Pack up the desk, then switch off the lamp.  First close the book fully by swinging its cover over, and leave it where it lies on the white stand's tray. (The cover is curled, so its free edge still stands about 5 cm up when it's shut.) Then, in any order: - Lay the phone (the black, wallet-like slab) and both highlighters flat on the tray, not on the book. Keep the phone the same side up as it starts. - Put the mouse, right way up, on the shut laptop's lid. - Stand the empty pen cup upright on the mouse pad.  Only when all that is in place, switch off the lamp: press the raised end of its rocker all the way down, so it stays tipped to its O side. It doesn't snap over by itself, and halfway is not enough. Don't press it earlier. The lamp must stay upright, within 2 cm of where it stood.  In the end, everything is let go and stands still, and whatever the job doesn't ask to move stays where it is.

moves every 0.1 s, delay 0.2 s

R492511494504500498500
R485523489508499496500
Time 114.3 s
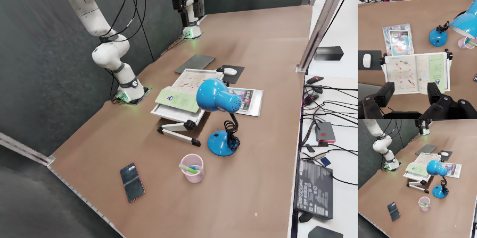C547 R504546406504600500446502416063e395492461

R481528485510499494500
R482526488510499494500
R484525490510499494500
R483526487509499494500
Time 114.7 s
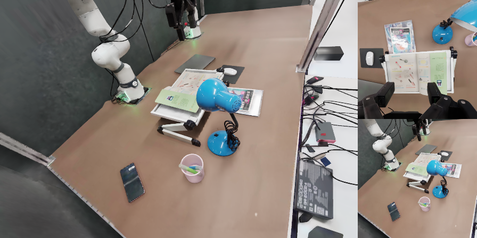C547 R497557401511598514448517417063e392491460

R483526487509499494500
R483525489509499494500
R483526488510499494500
R483527486510499494500
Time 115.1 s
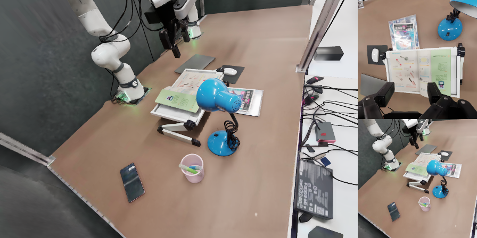C547 R491567396517595525450530419063e391491458

R485527487510499494500
R484526488509499494500
R484526489509499494500
R484526489510499494500
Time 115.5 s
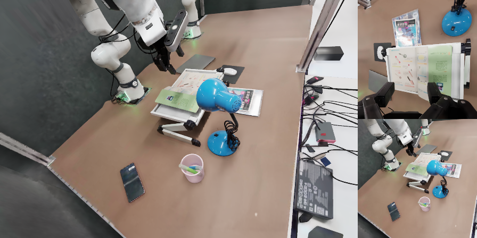C547 R483578390524589539454545424063e393492454

R484526488510499494500
R484527488510499494495
R485527489509499494495
R486526489509499494500
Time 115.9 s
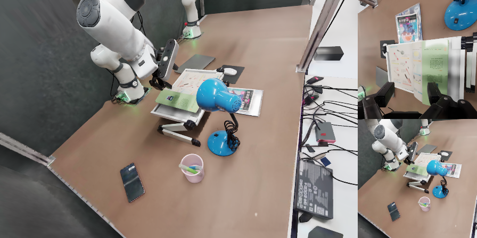C547 R476590386530581551459559431062e398494448

R486527488509499494500
R486526489510499494500
R488525490509499495500
R493516493505499497500
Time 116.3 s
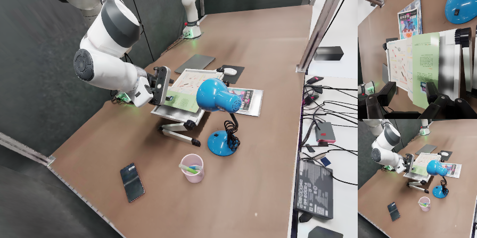C547 R469602382535570562465571439058e405499439

R495510495504499497492
R495508496504500497492
R492513494505500497494
R494512495503500498500
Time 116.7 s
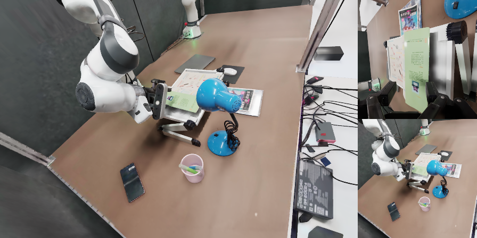C547 R466608380538564567468577445050e410503431

R498506497503500498500
R498504497
R497505497502500498500
R498506497502499498500
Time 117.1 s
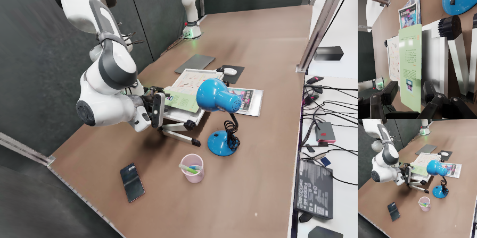C547 R464612378539560570470580448050e412507427

R498505498
R498504496502500499500
R499501498
hold
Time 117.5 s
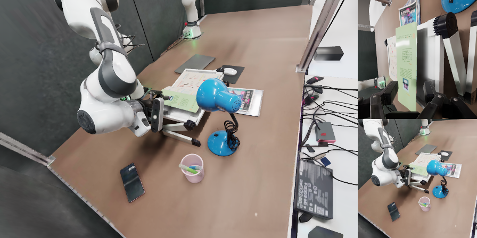C547 R463615378539558571471582450050e413509424

hold
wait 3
R505505508
R510511517
R513516522
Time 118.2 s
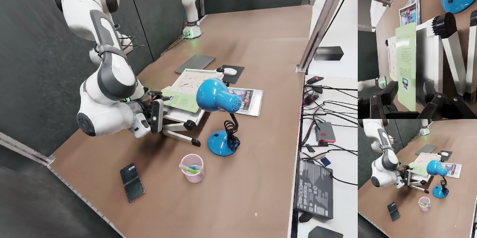C547 R463615378540557572472582451050e413509424

R512515521
R510506518498501500500
R509499518
R509479518495500503500
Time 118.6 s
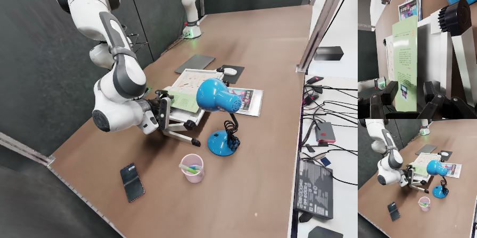C547 R469620387540557572472582450050e412506429

R508465516492500505500
R507461516489500506500
R506469518489501506500
R507480519487501508494
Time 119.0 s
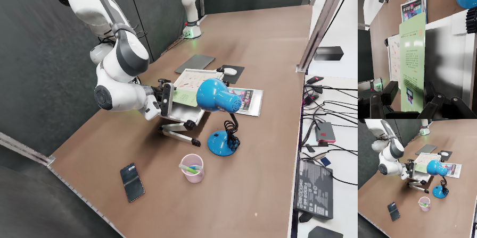C547 R472607393537566566468575442050e406499439

R510479521485500509494
R512478525483500510491
R510482526484500510500
R512489527484501509493
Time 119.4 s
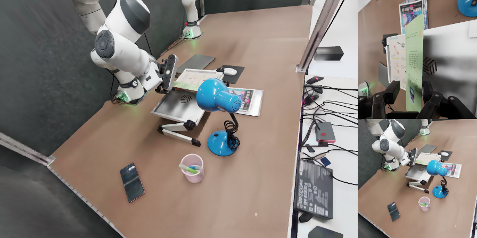C547 R477597401528582550460558428043e392493454

R513491527484501509500
R513494528484500509493
R514495529485500509500
R515500528485501508493
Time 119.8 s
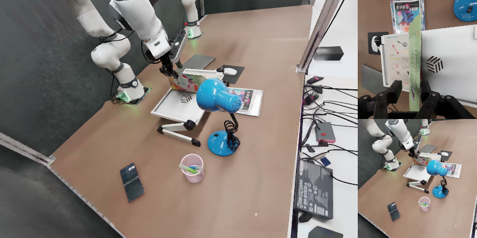C547 R483592414515595528454531417034e382491465

R514502528484501508500
R514506528484500508495
R515508528485500509500
R515513526486501508500
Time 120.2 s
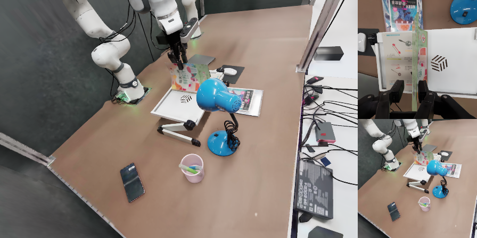C547 R489593425505600508452510413028e382491470

R516515525486501508500
R515517523486500507500
R514518522486500507500
R513521520486501508500
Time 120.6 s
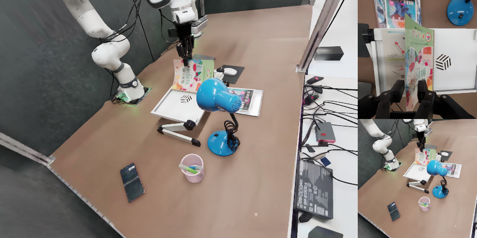C547 R495599437494599488452487413026e389491471

R512523519486501508500
R514514521489500506500
R514504521492500504500
R509496513496500502500
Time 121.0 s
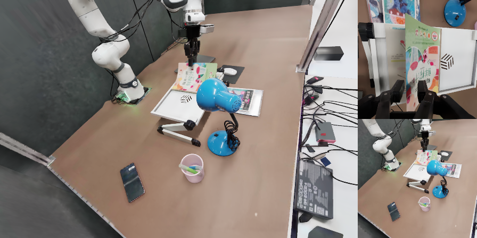C547 R499608446484594471454467418026e399492469

R510484515
R512471519
R509475518
R501492508
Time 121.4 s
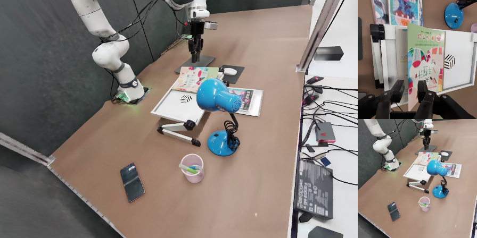C547 R504602453483593468455463419026e404493469

R498506496
R501503498
hold
hold
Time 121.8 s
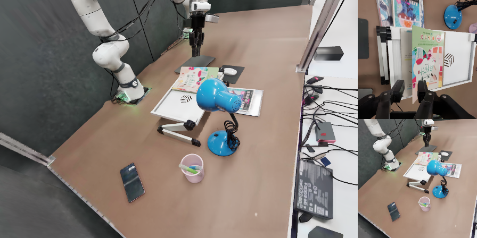C547 R505600455482593468455463419026e405493469

hold
hold
R510509506501501499537
R520519512503502497537
R526525515504503497535
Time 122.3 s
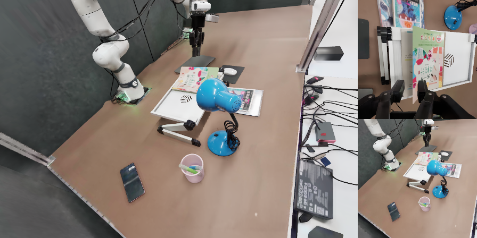C547 R505600455482593468454463419028e407494468

R525524513504503497528
R525520514503502497521
R525521516503502497514
R525523515504502497508
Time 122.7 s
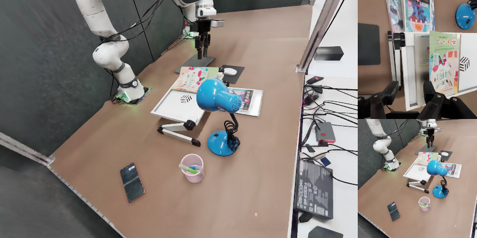C547 R516610462486595474450470419055e416497466

R526523514504502497500
R525522514504503497500
R525522515504503497500
R526522514504502497500
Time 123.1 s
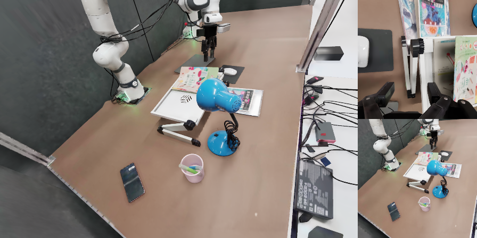C547 R526621469489597481446478419063e426502463

R525523513504502497500
R525523514504503497500
R525522514504503497500
R525522514503502497500
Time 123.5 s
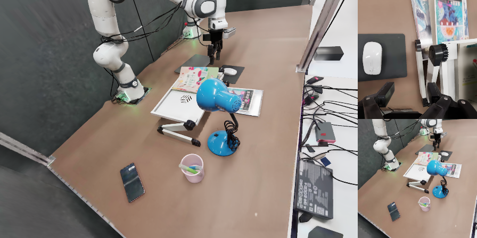C547 R536630475492599487442485420063e436509461

R526523515503502497500
R526523515504503497500
R526522513504503497500
R523520512504502498500
